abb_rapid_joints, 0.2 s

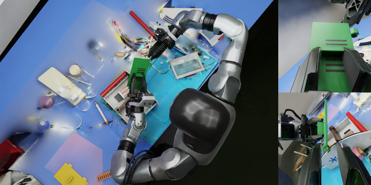R joints -55 -85 57 7 98 25 67, 265 -137 193, 18 95 -24, 64 -30 -71, 18. L joints -63 53 -89 -12 -24 -26 30, 266 -52 177, 50 -85 14, -72 -51 -47, 28. Camera 130 154 1206, 10 -15 -98, -84 -55 0
T_ROB_R: MoveAbsJ [-55.5,-85.2,56.5,7.2,98.0,24.9,67.2], vmax, fine, tool0;
T_ROB_R: g_MoveTo 18.0;
T_ROB_L: MoveAbsJ [-63.0,52.6,-88.9,-12.0,-23.5,-25.8,29.6], vmax, fine, tool0;
T_ROB_L: g_MoveTo 27.6;

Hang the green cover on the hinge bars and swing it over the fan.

T_ROB_R: MoveAbsJ [-55.5,-84.6,56.5,5.6,98.5,24.6,65.0], vmax, fine, tool0;
T_ROB_R: g_MoveTo 16.9;
T_ROB_L: g_MoveTo 0.0;
